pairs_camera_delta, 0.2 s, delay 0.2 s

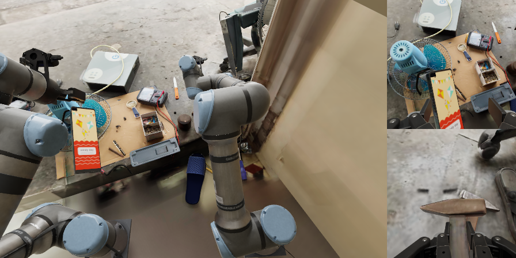R 51 -266 1225, 27 10 96, 96 -4 -26, 29. L -412 -93 691, -2 10 99, 100 -3 2, 87. Camera 938, 0 -57 -82

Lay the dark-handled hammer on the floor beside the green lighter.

R: position x=-1 y=-5 z=-7 rotation rx=+0.5 ry=+0.0 rz=+0.1 grip=-28
